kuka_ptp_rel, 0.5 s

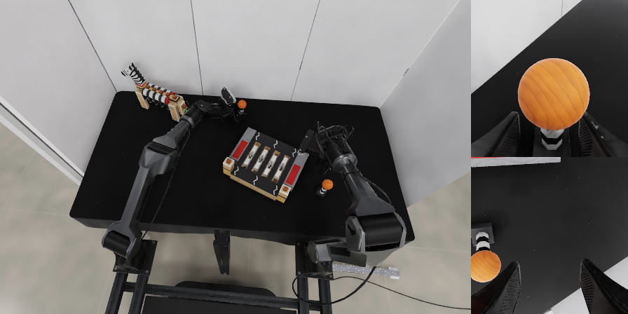R joints 8 79 -60 -24 65 -45, 288 -341 157, 25 -33 -91, 83 -41 38, 50. L joints -22 152 -132 -62 38 79, 577 -42 36, 43 -75 -50, -87 -50 0, 47. Camera -158 -24 922, 50 0 -87, 3 -100 2

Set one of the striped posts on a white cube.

R: PTP_REL {A1 -15.22, A2 4.82, A3 -0.78, A4 12.06, A5 0.15, A6 19.70}
R: GRIP(55.2)
L: GRIP(46.7)
